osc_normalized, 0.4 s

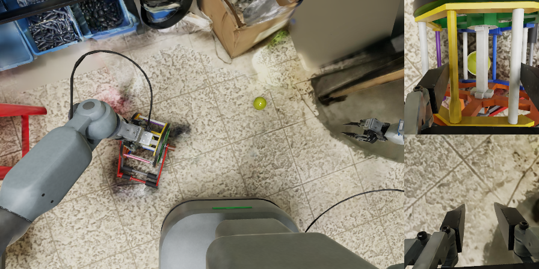R 354 -470 233, 14 40 -91, 94 -34 0, 33. L 320 341 248, -12 -24 -96, -95 32 4, 68. Camera 293 200 1105, 5 -9 -100, -1 -100 9

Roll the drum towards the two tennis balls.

[0.000, 0.000, 0.000, 0.000, 0.000, 0.000, 0.33, -0.038, 0.063, 0.001, -0.017, -0.039, -0.031, 0.48]
